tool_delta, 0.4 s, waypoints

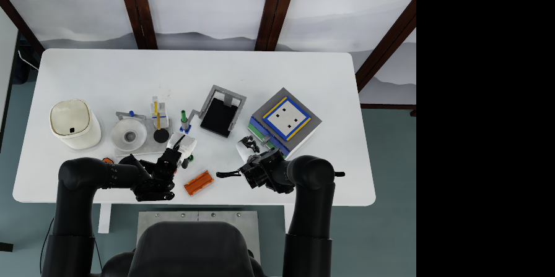R 209 1108 390, 75 61 25, -66 72 22, 56, tips -55 116 179, -60 191 193, -61 125 142, -81 131 131, -100 135 121. L -50 1105 360, 33 94 -10, 27 0 96, 8, tips 44 117 193, 51 155 204, 49 121 147, 71 121 140, 92 120 134. Camera 1165, 1 93 36, 100 -1 0

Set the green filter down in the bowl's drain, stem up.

R500500500500500500505t500501500i500500500 L610445415505502478492t500499500i500500500
